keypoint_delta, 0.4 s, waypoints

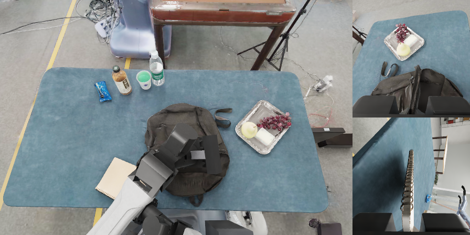R -140 787 30, -76 40 52, -29 -92 27, 6. L 77 613 137, 71 65 27, 12 27 -96, 8. Camera 878, 0 92 38, 100 0 0

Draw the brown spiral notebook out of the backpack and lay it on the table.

R461509553490474506494484498 L500500500499499504501501496
